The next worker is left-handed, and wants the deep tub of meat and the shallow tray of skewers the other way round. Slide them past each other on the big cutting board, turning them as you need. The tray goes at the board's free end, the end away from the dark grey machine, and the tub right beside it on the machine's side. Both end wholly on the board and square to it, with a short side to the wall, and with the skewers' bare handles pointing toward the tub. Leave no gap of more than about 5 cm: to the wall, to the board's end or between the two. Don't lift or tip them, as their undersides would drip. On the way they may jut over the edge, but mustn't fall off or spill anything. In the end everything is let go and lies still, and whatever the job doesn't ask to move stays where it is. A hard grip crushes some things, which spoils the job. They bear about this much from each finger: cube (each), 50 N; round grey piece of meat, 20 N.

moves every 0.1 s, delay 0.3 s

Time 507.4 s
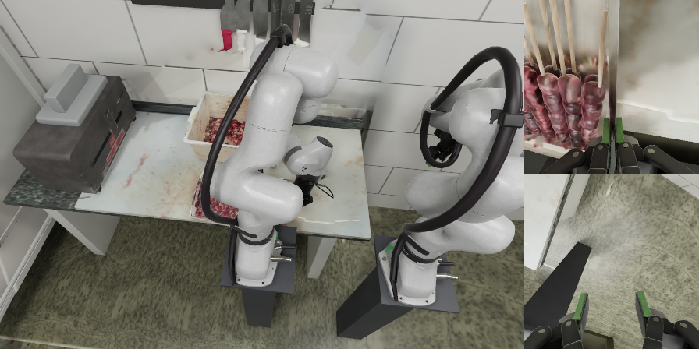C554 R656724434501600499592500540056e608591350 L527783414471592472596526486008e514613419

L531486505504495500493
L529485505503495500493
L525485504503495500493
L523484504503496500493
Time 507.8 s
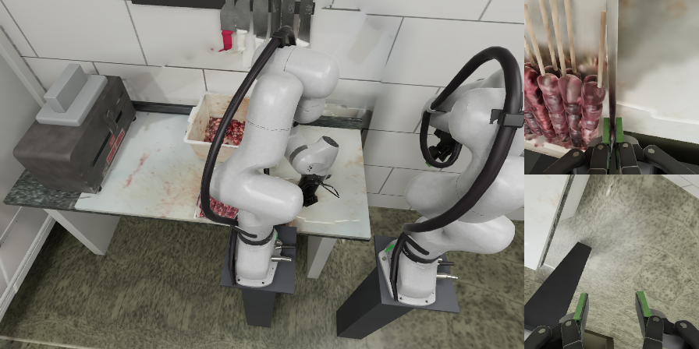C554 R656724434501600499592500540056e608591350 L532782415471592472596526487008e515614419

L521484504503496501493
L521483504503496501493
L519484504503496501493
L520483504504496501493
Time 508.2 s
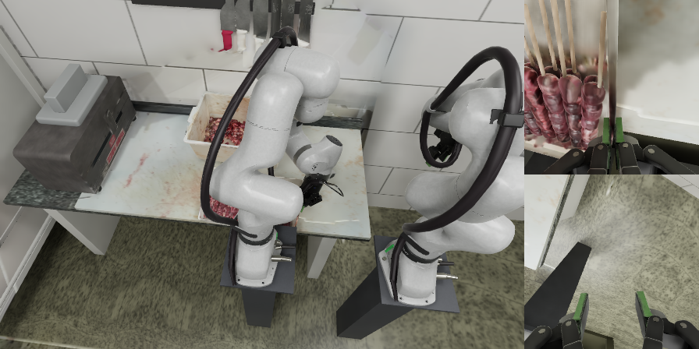C554 R656724434501600499592500540056e608591350 L536782415472592471596525488008e515614419

L520482504504496501493
L519482504504496501493
L518483504504496501493
L516483504504496501493
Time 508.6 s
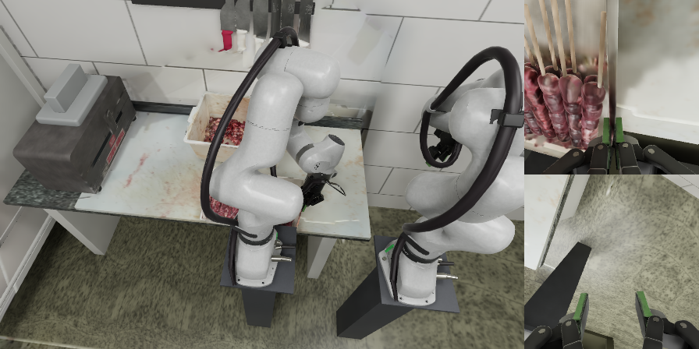C554 R656724434501600499592500540056e608591350 L537782415472592471596525489008e516614419

L514483504504497501493
L514484504503497501493
L500500500500500500493
L500500500
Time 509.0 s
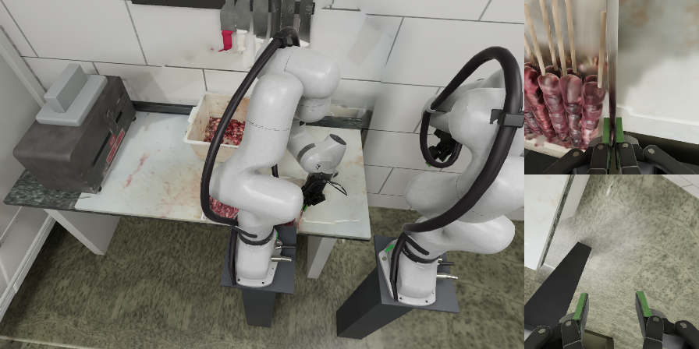C554 R656724434501600499592500540056e608591350 L538781415473592471596525489008e516614419

hold
L498499501
L498497502
L498496503
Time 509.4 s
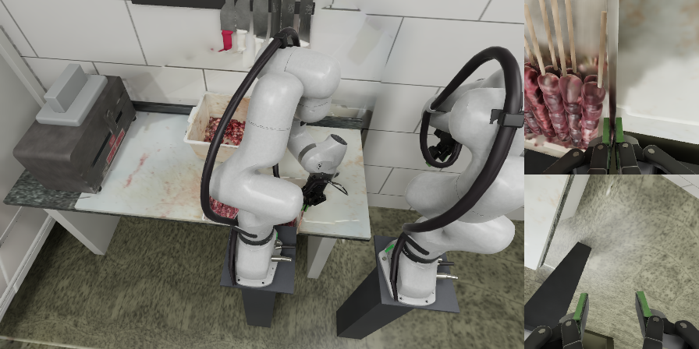C554 R656724434501600499592500540056e608591350 L539782415473591470596525489008e516615419

L497496503
L497496503
L497496503
L497496503
L498496502
L498496501
L498496500
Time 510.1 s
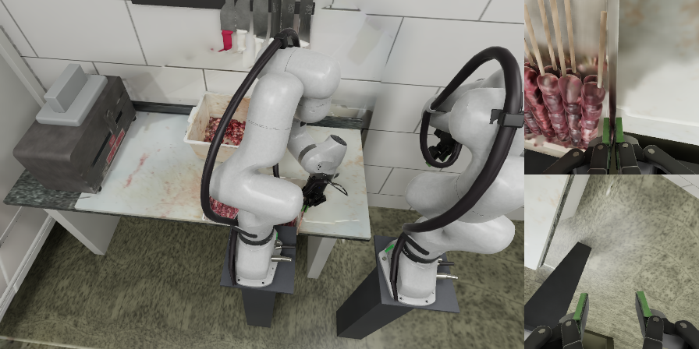C554 R656724434501600499592500540056e608591350 L539782415473592470596525489008e516615420

L498497499
L498498499
L498499499
L498499498
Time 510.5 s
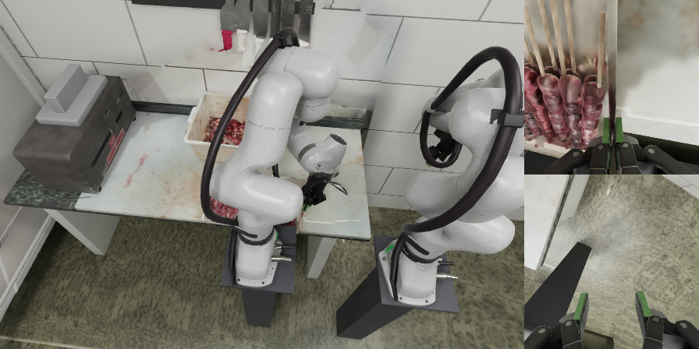C554 R656724434501600499592500540056e608591350 L539782416473592471596525489008e516614419

L498500498
L498500498
L499500498
L506502498499498501493
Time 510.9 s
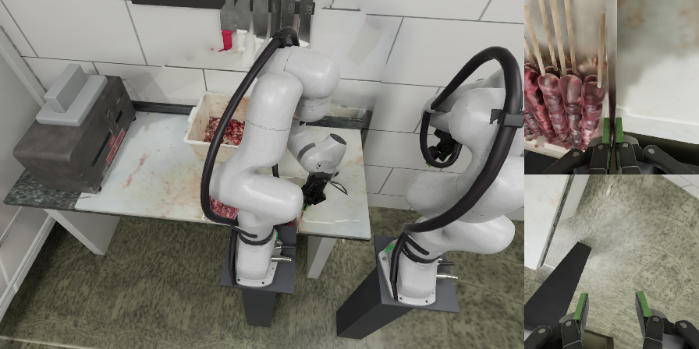C554 R656724434501600499592500540056e608591350 L539781416473592472596525489008e516614419

L512506497500497501493
L517509497500496501493
L522512496499495501493
L526513496499495501493
L530514497500495500493
L533514498500495500493
L536513498500495499493
L537513498500495499493
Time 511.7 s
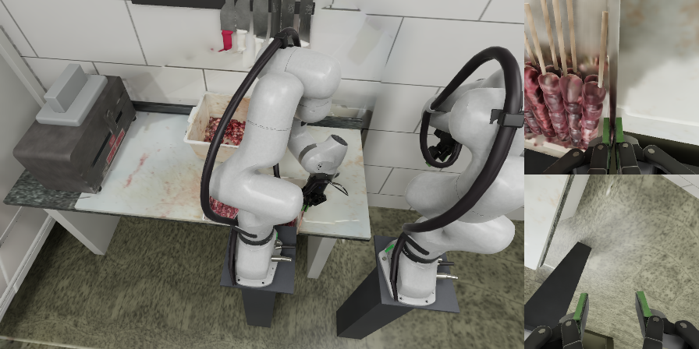C554 R656724434501600499592500540056e608591350 L540782415472592471596526490008e517615419

L540514497500495498493
L542515496499495498493
L544516495499495498493
L546517495499495497493
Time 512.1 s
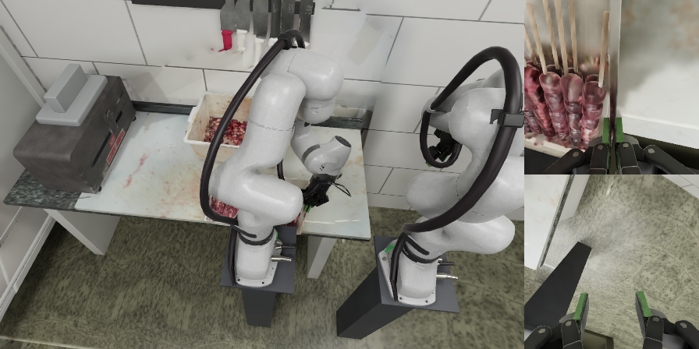C554 R656724434501600499592500540056e608591350 L542782415471592472596528491008e519615419

L548518494499495497493
L550517494498494497493
L551519493498494496493
L551519493498494496493
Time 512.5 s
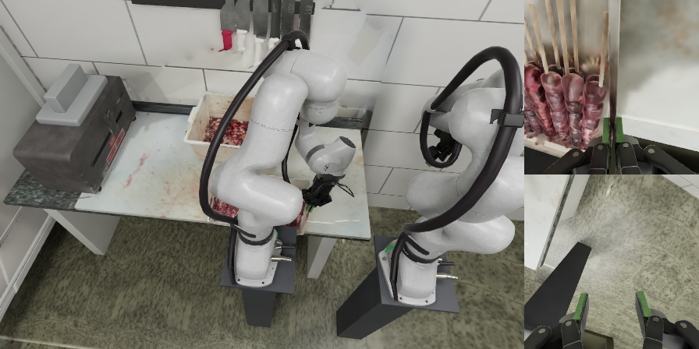C554 R656724434501600499592500540056e608591350 L546782415469591473595529492008e520616418

L551521493498494496493
L555520493498493496493e523527512
L559521492498493496493
L561520493498493495493
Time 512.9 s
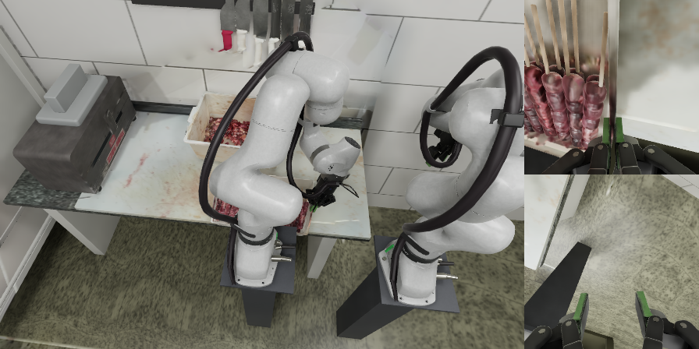C554 R656724434501600499592500540056e608591350 L548782415469591474595530492008e522616418

L560521492498493496493e524529512
L564522492498493496493
L564523492498493495493
L560524491498493495493
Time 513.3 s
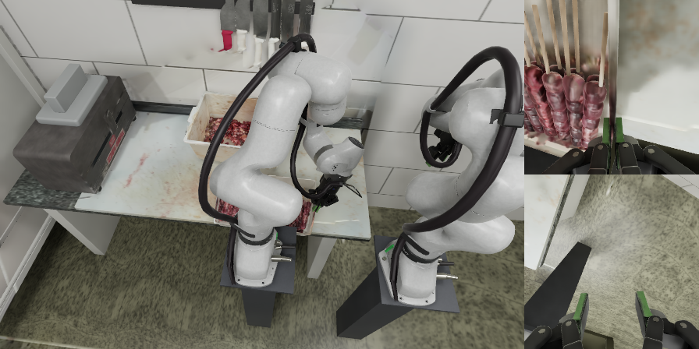C554 R656724434501600499592500540056e608591350 L552782415469591473595531494008e524617418

L556525491498493495493
L555525492497492495493e521532515
L560525493497492495493
L563526492497492494493
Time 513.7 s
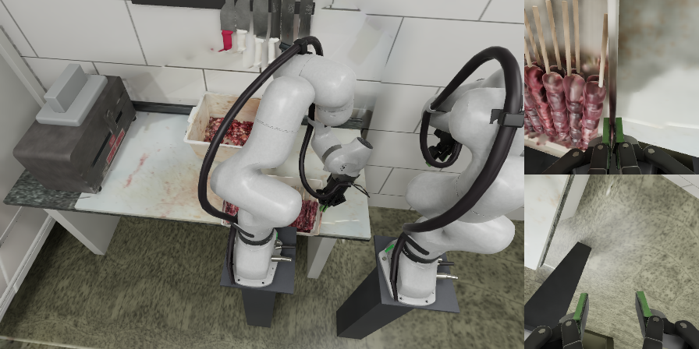C554 R656724434501600499592500540056e608591350 L559782415469591474595531494008e527619417

L562527492497492494493
L562526493497491494493
L561527493497491495493e523537515
L566528494497490494493
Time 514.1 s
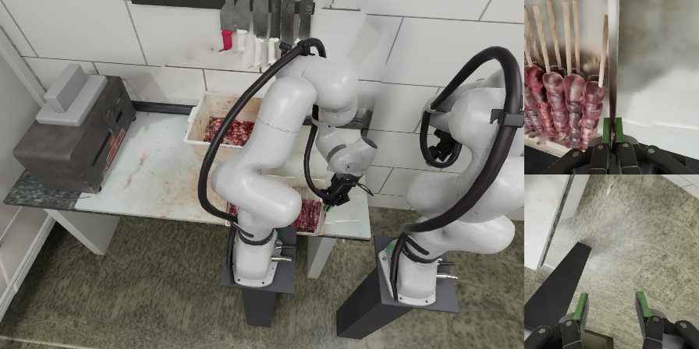C554 R656724434501600499592500540056e608591350 L564782416469591474595531496008e528620417

L567529493497491494493
L567530493497490494493e526541516
L566532493497490494493
L566534492497490493493e526543516
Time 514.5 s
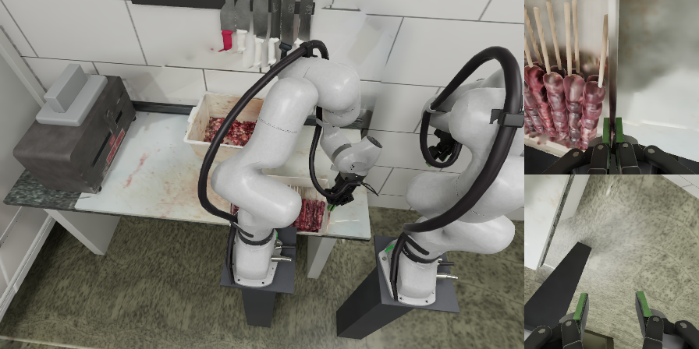C554 R656724434501600499592500540056e608591350 L567782416468591474595532497008e530621417

L565536491496490493493e527544517
L562533491497491493493
L564532492496490493493e524541515
L563533492496490493493
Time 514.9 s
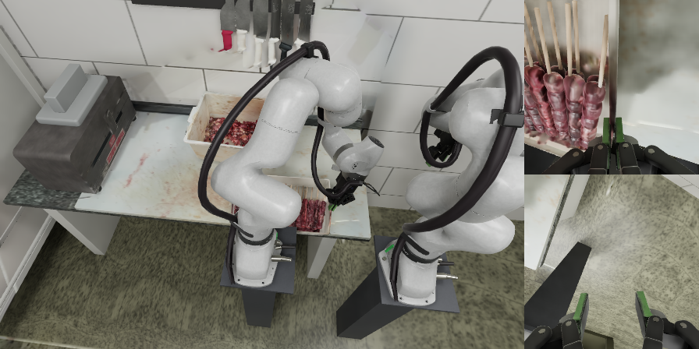C554 R656724434501600499592500540056e608591350 L569782417468591474594533498008e531621417

L565534493497491492492
L562535493497491492493
L565537495497490493493e525546516
L564538494497490493493
